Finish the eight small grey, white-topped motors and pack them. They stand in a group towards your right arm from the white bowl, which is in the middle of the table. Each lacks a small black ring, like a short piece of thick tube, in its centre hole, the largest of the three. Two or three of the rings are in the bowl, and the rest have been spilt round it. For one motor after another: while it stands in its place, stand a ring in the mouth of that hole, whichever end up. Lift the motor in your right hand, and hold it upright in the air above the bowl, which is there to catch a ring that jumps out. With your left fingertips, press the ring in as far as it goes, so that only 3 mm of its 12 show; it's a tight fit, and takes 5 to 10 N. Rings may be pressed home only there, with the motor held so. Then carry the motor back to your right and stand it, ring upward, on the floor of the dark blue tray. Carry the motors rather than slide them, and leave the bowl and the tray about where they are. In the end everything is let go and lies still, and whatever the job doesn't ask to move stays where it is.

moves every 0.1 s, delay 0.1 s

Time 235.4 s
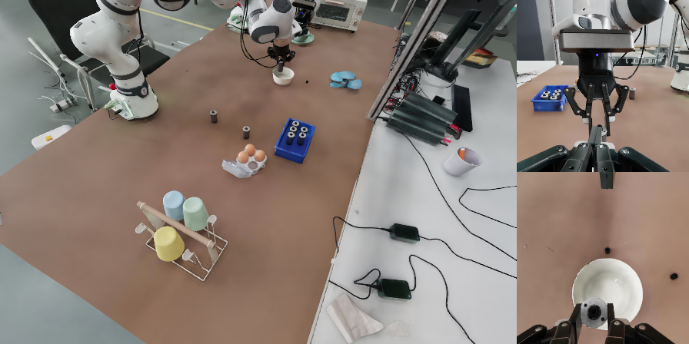C555 R545666535514587548596499473031e445556451 L553644556457518412410500544000e498550639

R518491520 L490510463491503505500
R514491516 L492522471493503504500
R510490510 L496533481496502502500
R507490506 L498539489498502501500
R505490503 L499537496
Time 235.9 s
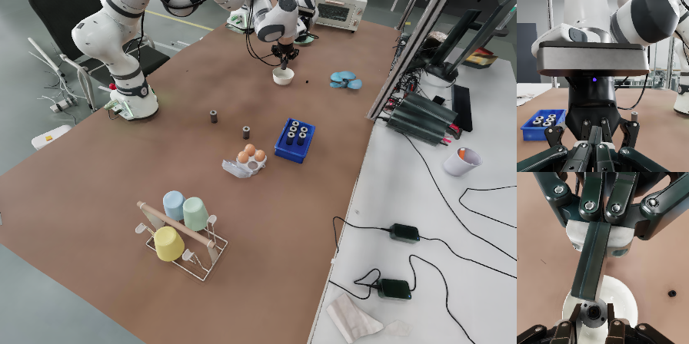C555 R549667541514586548597499474031e449560454 L549643542454504411411500546000e503555635

R503490502 L499532499
R503489503 L500524501
R502490503 L500518502
R501491503 L500515502
R500492503 L499514503
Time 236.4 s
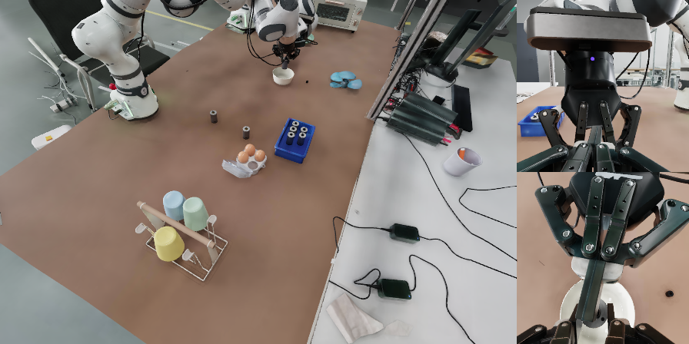C555 R550666541514586548596499473031e449561455 L549649540453504412412500547000e504560631

R500492503 L499514503
R500492503 L499512503
R500492503 L499511502
R500492503 L500510502
R500493503 L500510502
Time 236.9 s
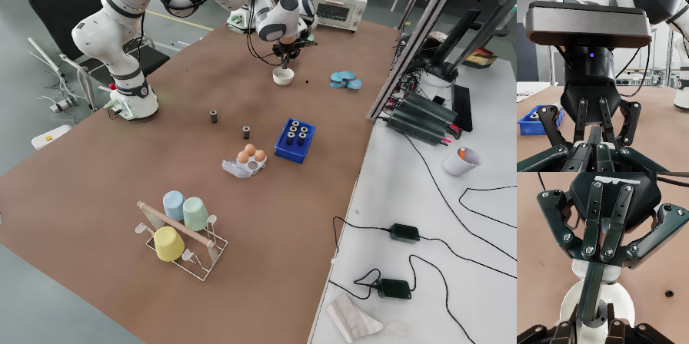C555 R550666541514586548596500473031e449561455 L549650541453504412412500547000e504561631

R499494502 L500510503
R498495501 L499511503
R498496500 L499511503
R498496500 L499511503
R498496500 L499511503
R498497500 L499510503
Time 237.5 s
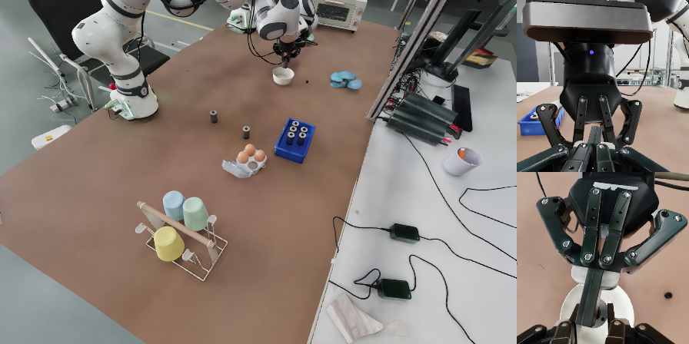C555 R551665542514586548596500472031e449561455 L549650541453504412412500547000e504561631

R498497500 L499509502
R498497500 L500507502
R498497500 L500504501
R498497499 L500502500
R498497499
